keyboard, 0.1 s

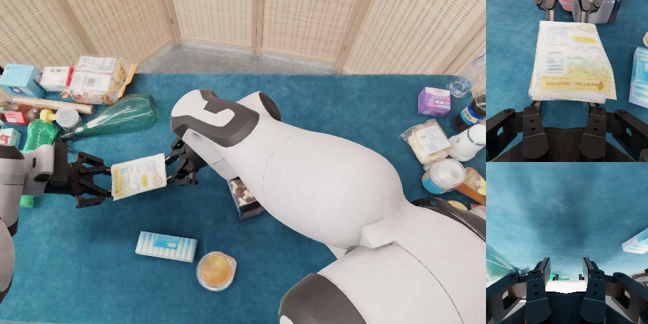R -197 760 302, -73 67 -13, 17 0 -99, 41. L -336 771 273, 71 69 14, 21 -2 -98, 45. Camera 845, -2 92 39, 100 2 0

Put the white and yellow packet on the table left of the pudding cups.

R> a1 f7 l2 x1 L> a1 f5 j1
